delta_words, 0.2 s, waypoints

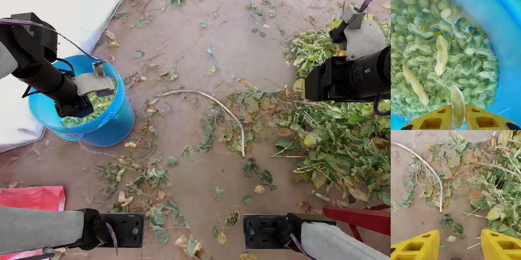R 249 305 200, -1 93 36, 100 1 3, 37. L -296 446 235, 0 100 8, 50 7 -86, 11. Camera 648, 0 93 35, 100 0 0

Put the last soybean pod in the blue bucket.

R right 0 open 1 L left 5 down 9 away 2 ccw 1 close 1
